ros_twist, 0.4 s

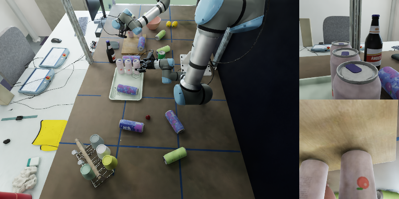R 637 -407 103, -26 -76 -60, 94 -33 0, 88. L 529 127 90, 93 -22 -31, -23 -97 1, 88. Camera 379 1110 1009, 2 -57 -82, -100 -3 -1

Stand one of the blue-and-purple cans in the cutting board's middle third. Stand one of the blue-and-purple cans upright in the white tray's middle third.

right_twist: {linear: {x: 0.004, y: 0.127, z: 0.081}, angular: {x: 0.06, y: -0.02, z: 0.03}}
right_gripper: {position: 0.088}
left_twist: {linear: {x: -0.105, y: 0.079, z: 0.057}, angular: {x: 0.03, y: 0.08, z: 0.01}}
left_gripper: {position: 0.087}
